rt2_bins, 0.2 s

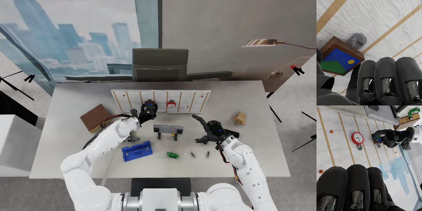R 358 -205 280, 6 85 -52, -99 -2 -15, 97, tips -70 -82 193, -62 -219 197, -19 -118 105, -9 -115 98, 5 -116 88. L 578 51 165, 98 -3 -17, -3 -100 0, 55, tips -38 116 206, -26 182 199, -13 122 113, 1 121 103, 13 122 90. Camera 22 -5 1233, 45 1 -89, -2 -100 -2

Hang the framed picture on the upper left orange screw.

0 128 128 128 128 128 128 0 128 128 128 128 128 128 128 128 128 128 128 128 128 128 128 128 128 128 128 128 128 220 128 128 128 128 128 128 128 128 128 128 128 128 128 128 128
